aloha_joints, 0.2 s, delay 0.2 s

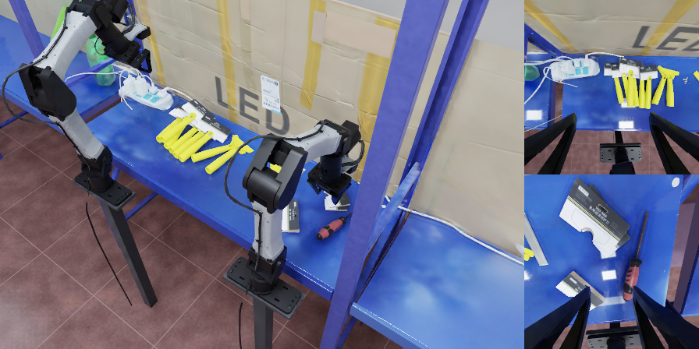R joints -4 90 68 -62 0 3, 291 -334 99, 10 -2 -100, -13 -99 0, 56. L joints 12 77 97 -84 6 11, 275 352 294, 45 -1 -89, 0 -100 1, 98. Camera -453 -613 1002, 57 39 -73, 56 -83 0
[0.211, 1.344, 1.688, -1.457, 0.103, 0.192, 1.00, -0.078, 1.572, 1.179, -1.084, 0.006, 0.048, 0.57]

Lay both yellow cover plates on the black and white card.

[0.211, 1.344, 1.688, -1.457, 0.103, 0.192, 1.00, 0.291, 1.814, 1.445, -1.182, 0.004, -0.175, 0.65]
